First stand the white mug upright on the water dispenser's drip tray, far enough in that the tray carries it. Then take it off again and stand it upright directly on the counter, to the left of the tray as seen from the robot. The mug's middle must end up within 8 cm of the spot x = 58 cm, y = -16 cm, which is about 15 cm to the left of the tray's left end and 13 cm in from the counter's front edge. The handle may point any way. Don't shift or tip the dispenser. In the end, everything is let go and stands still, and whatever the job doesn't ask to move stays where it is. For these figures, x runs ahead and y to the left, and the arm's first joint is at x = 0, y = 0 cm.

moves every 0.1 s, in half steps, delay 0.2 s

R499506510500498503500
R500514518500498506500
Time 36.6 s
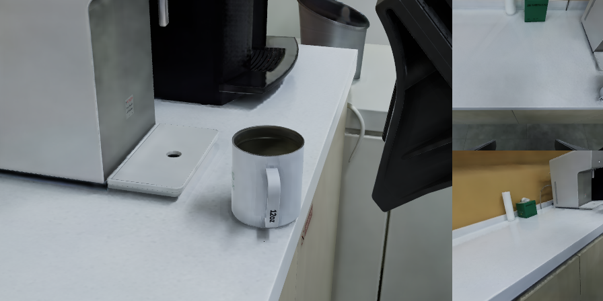C526 R528550344428567520526499596074

R502530541503492513490
R506552558504490514490
R501552548502488510500
R493550546504482514492
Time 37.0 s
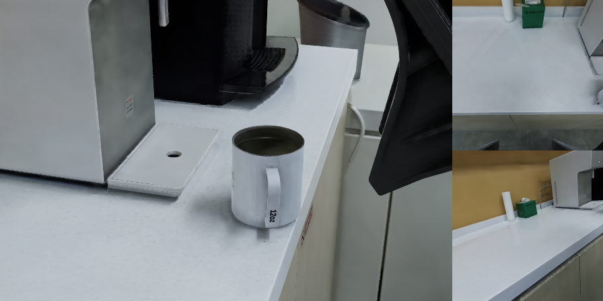C526 R528551348425562522527500596064

R486548548506478518489
R492558559506478521500
R492544543506482518500
R489540541507480519489
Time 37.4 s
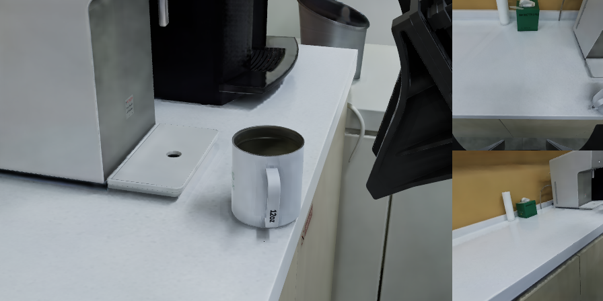C526 R530560360420556520525500597056

R490538543508478522489
R493548555508476525500
R497544544506482518500
R492548540506480518489
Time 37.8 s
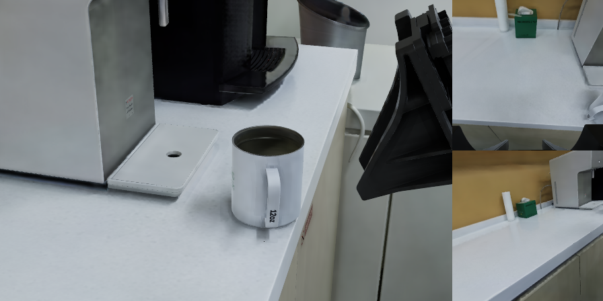C526 R530565368414549518520500598044

R488556545505478519490
R491572558503478518500
R495568546501484511500
R495562540501480514489
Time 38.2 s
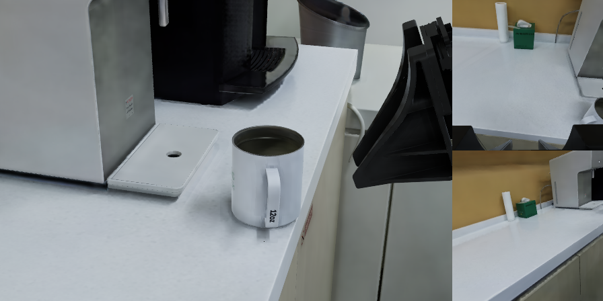C526 R530568377409538515515497599034

R495556543505480519489
R498568556505478522500
R502566541501484514500
R500564537501482514493
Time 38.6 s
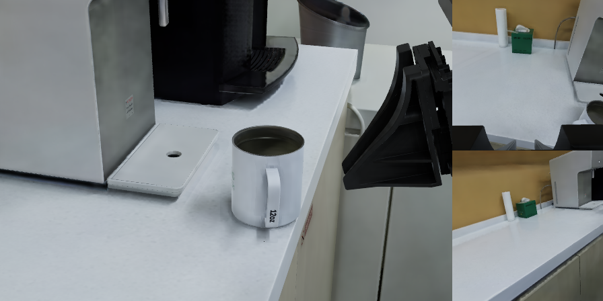C526 R530576389405528510510496599026

R498556540505482519494
R500562550506480521500
R508574559502484520500
R506566552502482520500
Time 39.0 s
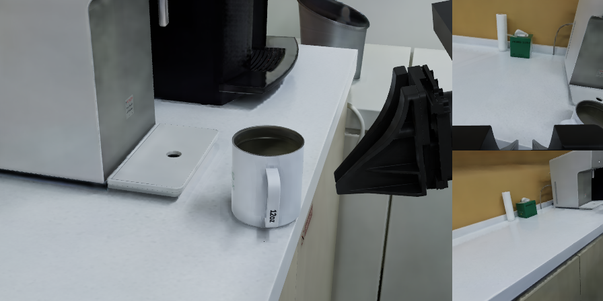C526 R530583398402520505504494600019

R502552544503482521500
R498528527504486517500
R498512527506488515500
R498506524506488515500
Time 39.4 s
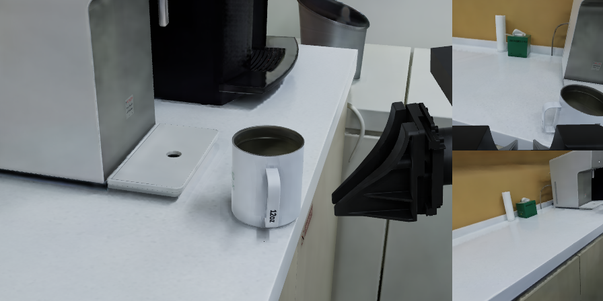C526 R531595407401512501500495600019

R500514528503490513500
R503528521498492509500
R504528514498492506500
R502524510496494505500
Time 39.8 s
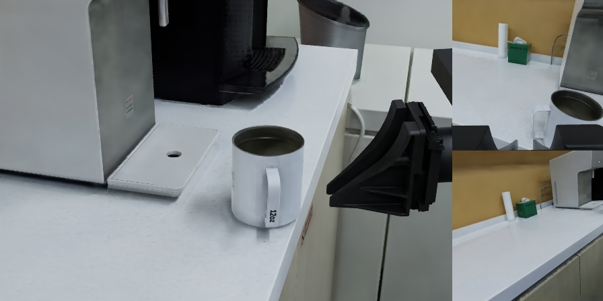C526 R531594411400505498497490599019

R504522511496494505500
R505526512496494505500
R505530512495494503500
R505530509493496502500
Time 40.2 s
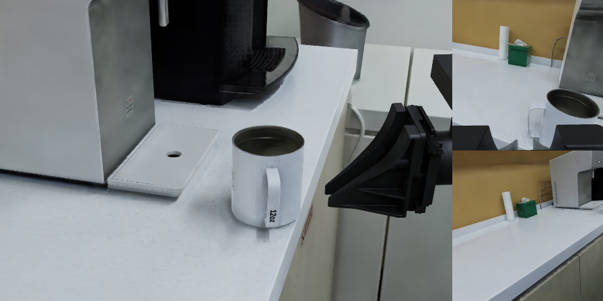C526 R530595413400502496495489599019

R504526501494496500500
R504522498493498499500
R504522498493498499500
R504524498491498498500
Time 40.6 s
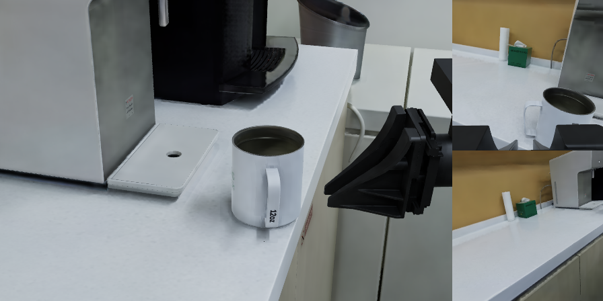C526 R531596415400501495495488599019

R504524498491498498500
R504524498493498496500
R504516498
R503508500
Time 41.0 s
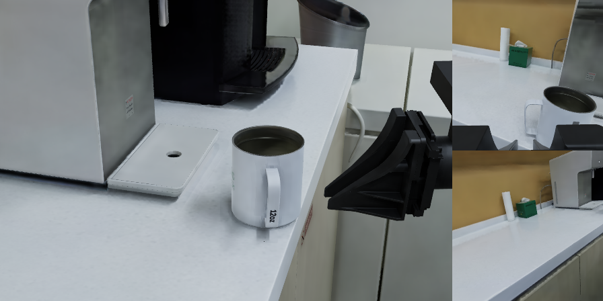C526 R531597415400501494494489599019

R501506498
R500506500
R500506500
R500504500
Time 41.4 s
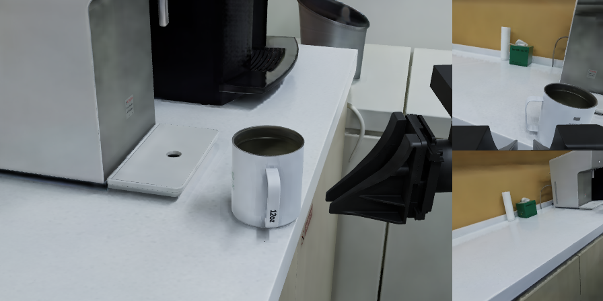C526 R531598415400501493493490599019

hold
hold
hold
hold
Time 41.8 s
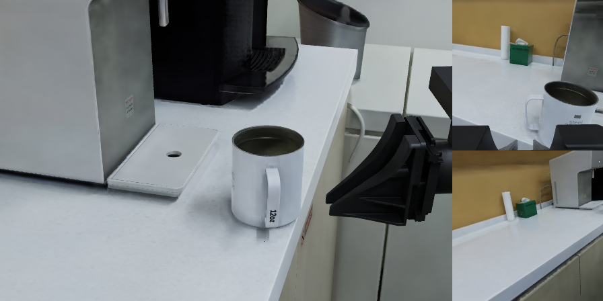C526 R531598415400502493493492599019

hold
R493500499
R484502500502498501500
R466504497
R450506497500496500500
R437504491
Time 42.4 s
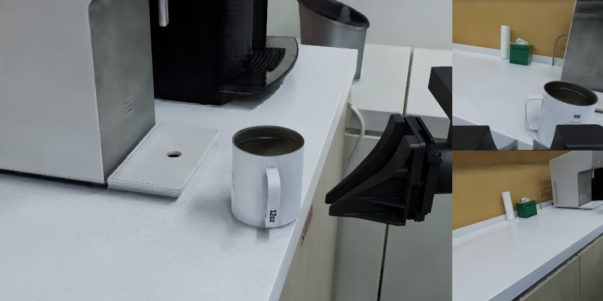C526 R531599415400502493493491599019

R432502490499496502500
R444502495
R465504502
R472502502497506500500
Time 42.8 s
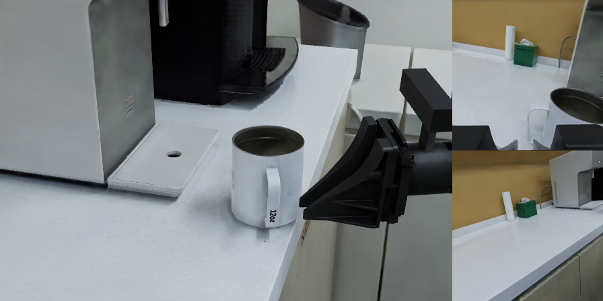C526 R523599414401501488488490599019

R472498502497506500500
R467498499
R466500497
R469502497
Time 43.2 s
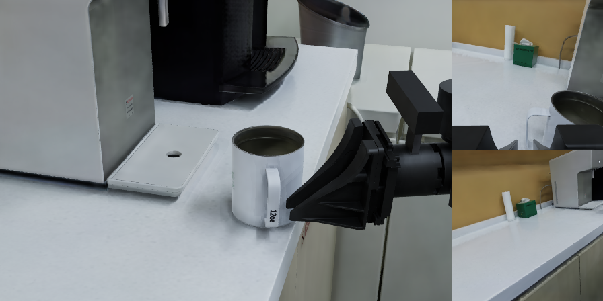C526 R519599414401501488488489599019

R472504500496504499500
R473504498496504499500
R477504499496504499500
R481504497496504499500
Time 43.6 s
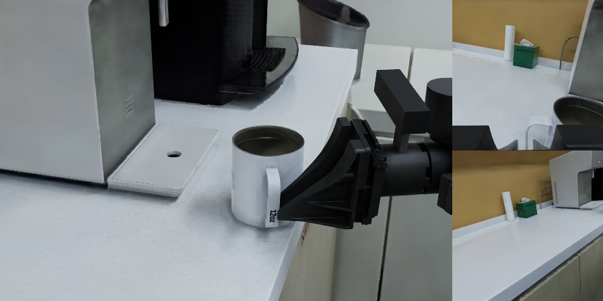C526 R517599414401501488488489599019

R486504498496504499500
R487504500496504499500
R488504498
R488504498
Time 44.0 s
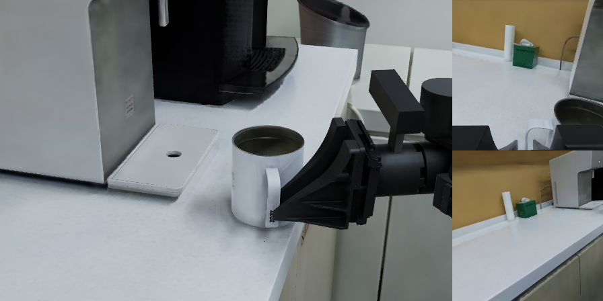C526 R516599413401501488488489599019

R488502498
R491502498
hold
hold
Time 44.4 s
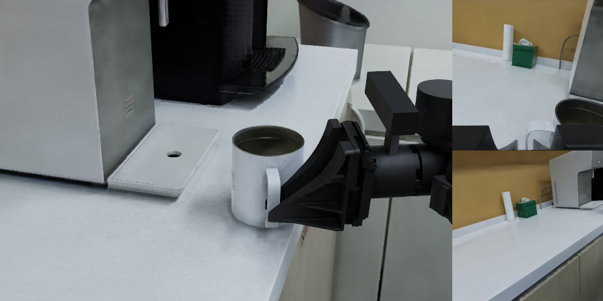C526 R514600413401501489489490599019

hold
hold
R502500501500500500481
R502500501500500500481
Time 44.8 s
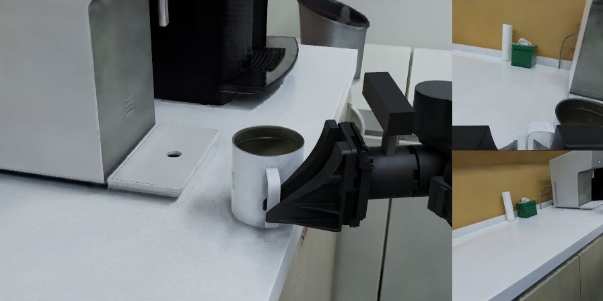C526 R514600413401501490490491599019

R502500501500500500493
hold
R503502497
hold
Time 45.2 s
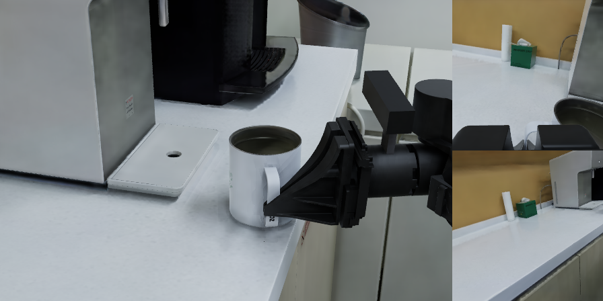C526 R514600414400501490490491599002

R503490497
R503476497
R503448497
R503418497
R503408497
R501402498
R502410501510500506498
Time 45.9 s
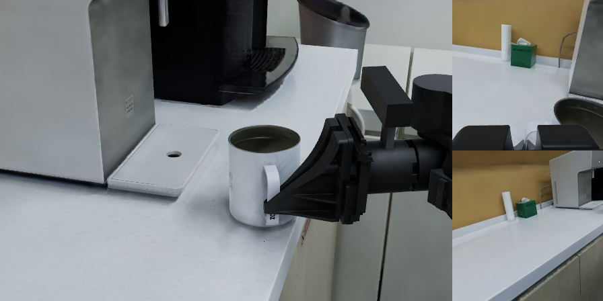C526 R514598413401503490490495599002

R500418503516500509498
R499420504521500510498
R499422504522500511498
R499422504522500511498
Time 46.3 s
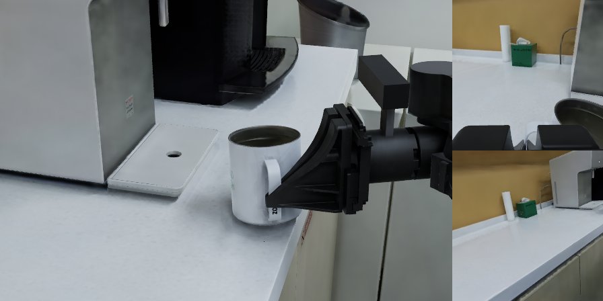C526 R514596413401505490490501599002

R499422504522500511498
R498424506522500511498
R498436506521500510498
R498458506516500509498
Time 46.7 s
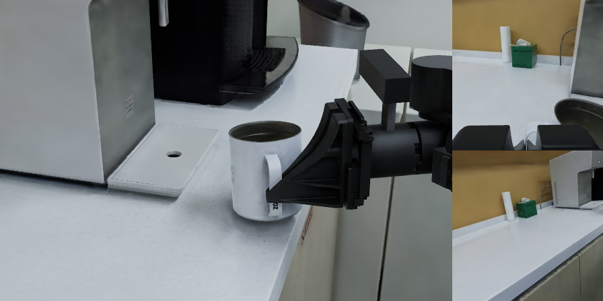C526 R514592412401504490490499600002

R499484504512500505498
R500502503
R500508503
R499508502
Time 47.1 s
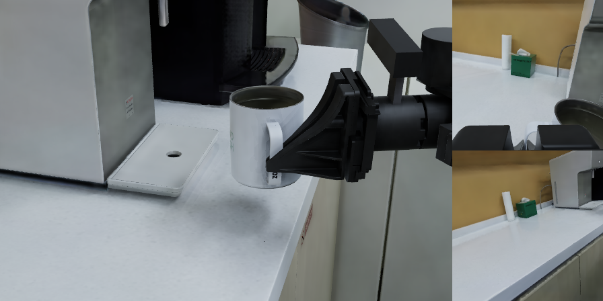C526 R514586413400502490490492599002

R500508500
R500510500
R500510500
R500512500
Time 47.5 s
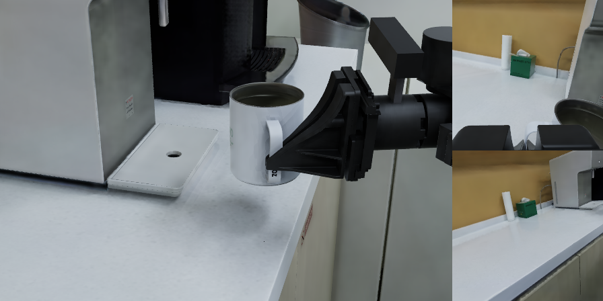C526 R514585413400501490490490599002

R501512498
R501512498
R501512498
R495512503496504499498
R488512508496508499498
R471510522496520499498
R453512531496530499498
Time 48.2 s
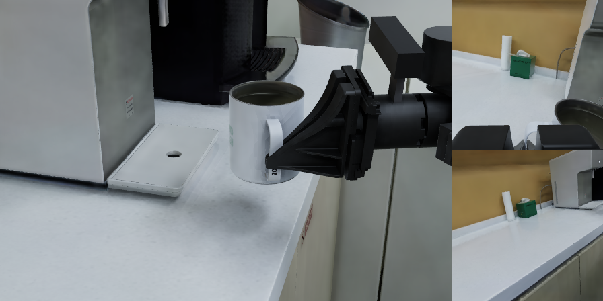C526 R514585414400501491491489599002

R433510543496540499498
R420506555496548499498
R418500570496556499498
R422500578496562499498
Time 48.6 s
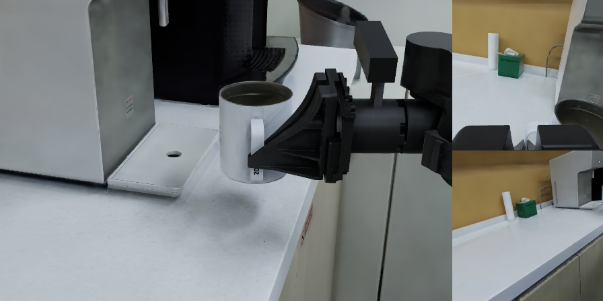C526 R505586417400501505505489599002

R427506580494564498498
R431514583491566498498
R433522580490560497498
R436526577488556495498
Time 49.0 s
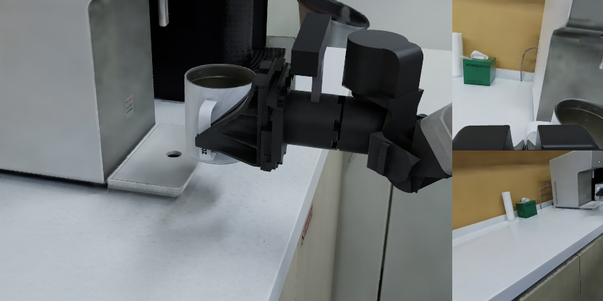C526 R493583425404498528528488595002

R440532572490542494498
R446534564490532494498
R463534550490522494498
R472540537490516494498
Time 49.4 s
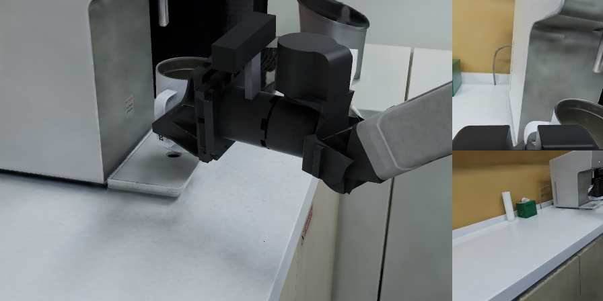C526 R480584436413497549549488586002

R472542527490510494498
R469538521491506495498
R473536511491502495498
R476534503491502495498
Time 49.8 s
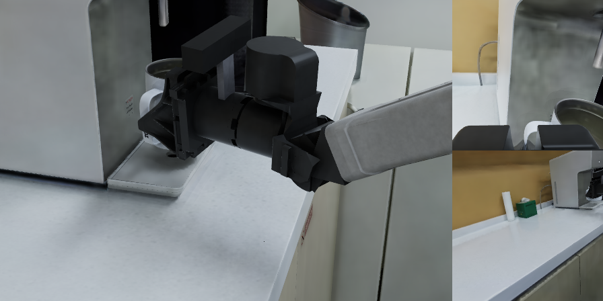C526 R476587442416499555554489583002

R479532500493500496498
R482530500493500496498
R482530500494500498498
R486526498493500496498
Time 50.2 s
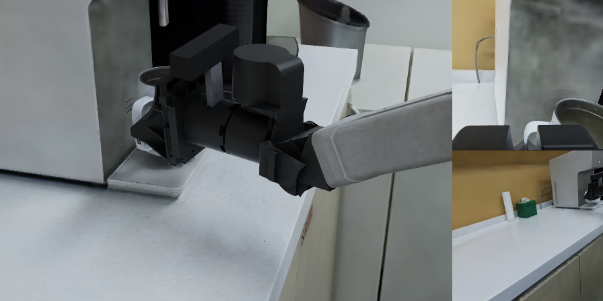C526 R474590443416500555554489583002

R487526497494500498498
R488526495494500498498
R490520494
R490516494
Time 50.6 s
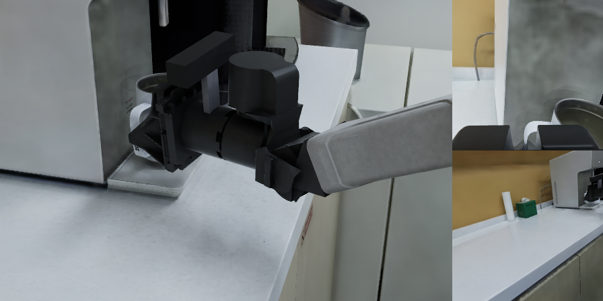C526 R474593444416501555554489583002

R490512494
R490512494
R490512494
R490512494
R493510496
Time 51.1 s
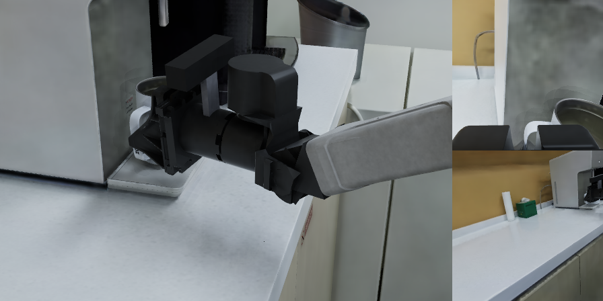C526 R473594444416501555554489583002

R497510497
R500512500
R502512501
R503510503
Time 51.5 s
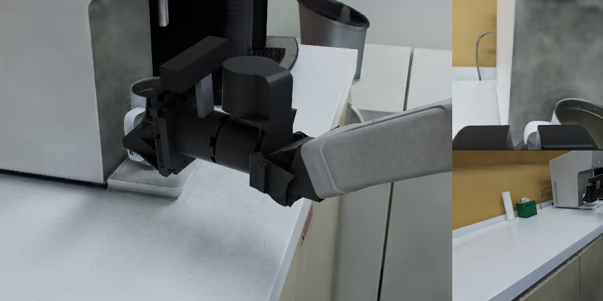C526 R472594443416501554554489584002

R504510501
R503512500
R503512500
R503510500
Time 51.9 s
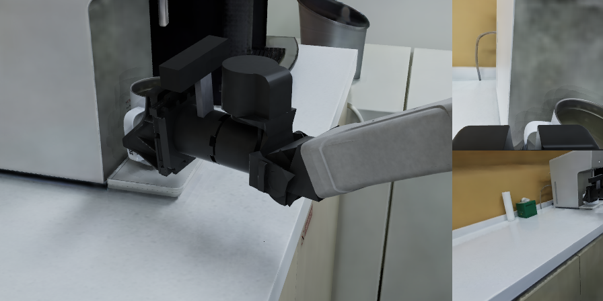C526 R472593443416501554554490583002

R504510501
R503510500
R503510500497502497514
R503510500497502497514
R503510500497502497513
R503510500
R501508498
R501506498
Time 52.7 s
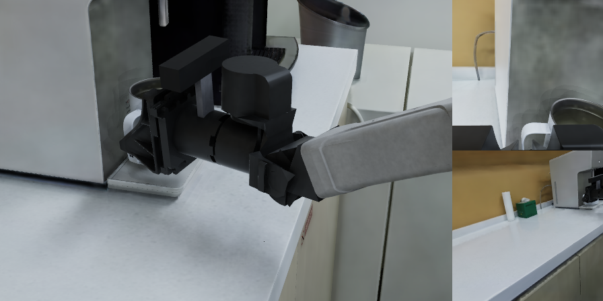C526 R472594443417501555555490583016

R501504498
hold
hold
hold
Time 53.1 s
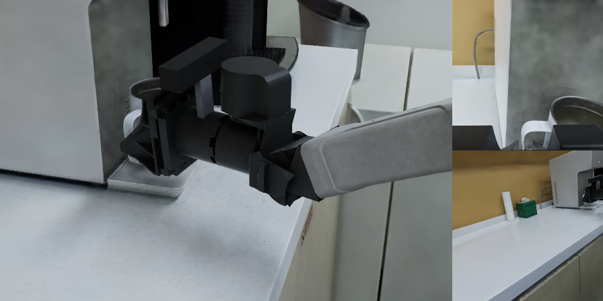C526 R472594443417502555555490583016

hold
hold
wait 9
R500498500502498501484
R500498500502500501484
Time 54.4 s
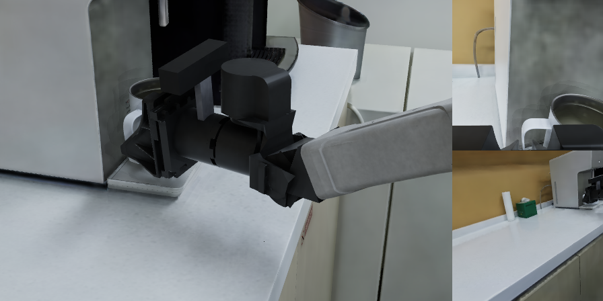C526 R472595443417503555555490583016

hold
hold
hold
hold
R500488500
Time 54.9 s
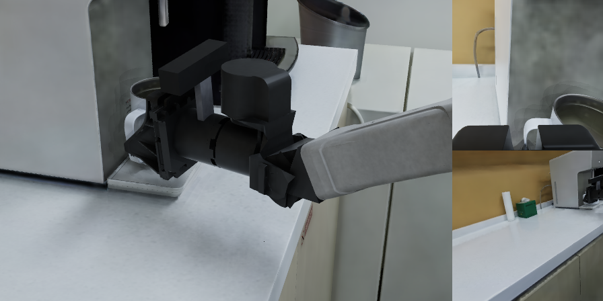C526 R472595443417503555555490583002

R500478500
R500458500
R500438500
R500428500
R499420502
R499422502
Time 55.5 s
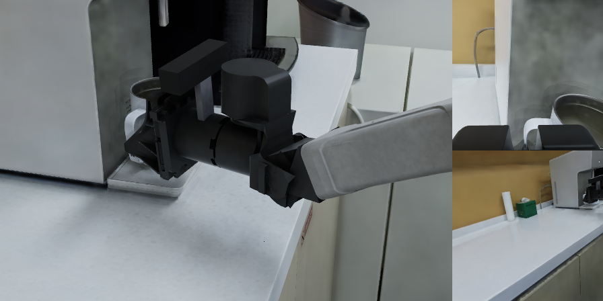C526 R472595443417503555555490583002

R499424502
R499426502506500505498
R499426502506500505498
R497426503506500505498
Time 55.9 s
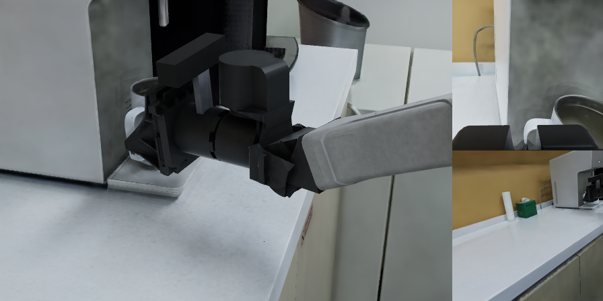C526 R472594443417506555554491583002

R497426503506500505498
R499430502508500506498
R499432502509500511498
R497434503511500512498
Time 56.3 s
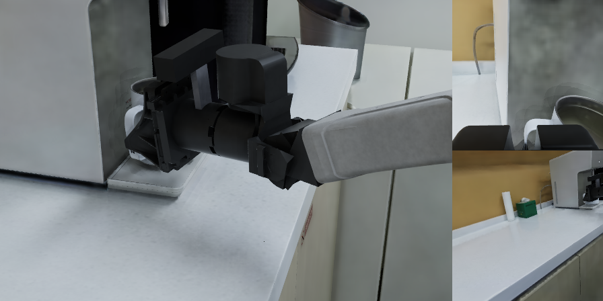C526 R473594443417509555554492584002

R496440505511500512498
R496450505512500510498
R496464505509500508498
R497478503508500506498
